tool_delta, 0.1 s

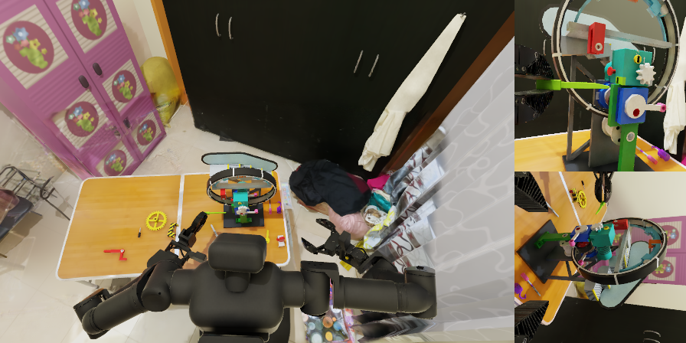R 241 1194 439, -73 26 63, 65 -1 76, 105. L -232 1263 523, 45 11 88, 0 99 -12, 14. Camera 1521, 2 85 52, 100 -2 0

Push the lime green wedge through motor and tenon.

R500500500 L507486520512500506486
